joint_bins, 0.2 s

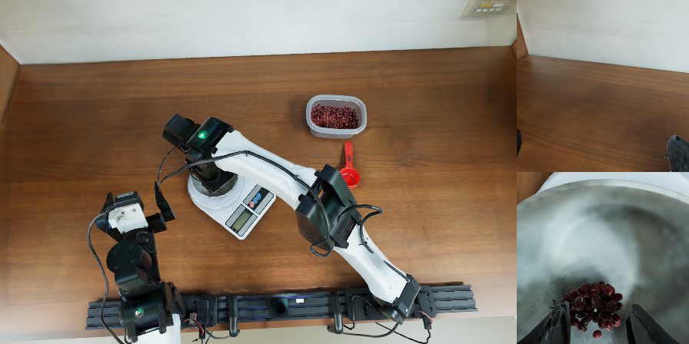R joints 53 139 128 -70 0 103, 308 163 79, 9 14 -99, -75 -64 -16, 30. L joints 15 3 4 -7 0 1, 236 308 185, 96 25 -11, 25 -97 0, 95. Camera -15 51 864, 39 -1 -92, -4 -100 0

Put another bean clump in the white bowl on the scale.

126 111 124 127 127 123 83 128 128 128 128 128 128 255
